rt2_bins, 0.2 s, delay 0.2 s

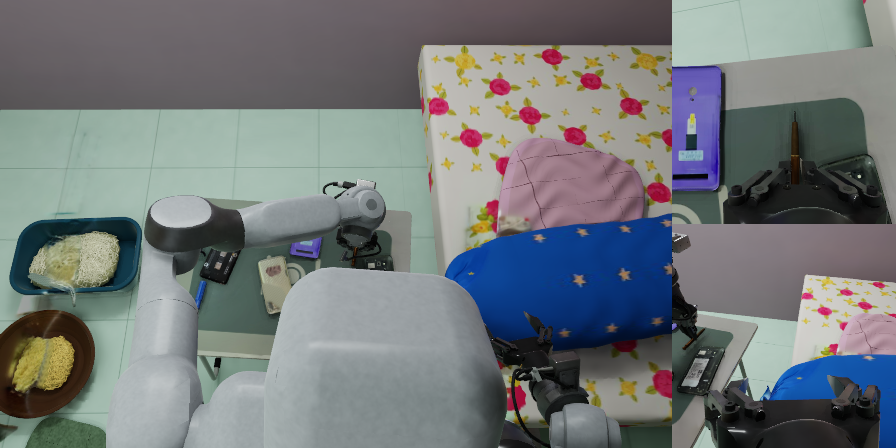R 295 -329 208, 78 20 -59, 26 -96 2, 88. L 501 -34 24, 14 -1 -99, -11 -99 0, 10. Camera -39 -3 1274, 44 2 -90, 6 -100 1

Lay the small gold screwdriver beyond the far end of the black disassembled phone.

0 128 128 128 128 128 128 0 131 147 139 128 128 151 255
